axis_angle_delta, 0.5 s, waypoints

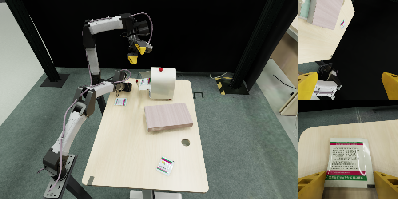R 195 347 13, 6 74 -67, 100 -9 -1, 68. L 331 230 334, 28 -84 -46, 47 -29 83, 94. Camera 444 -575 836, -5 69 -72, 100 6 0

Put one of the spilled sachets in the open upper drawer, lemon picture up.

right position: -0.1 -5.1 6.5; rotation: 0.65 -0.75 0.10 9.6; gripper: 6.5
left rotation: -0.92 -0.39 0.00 0.1
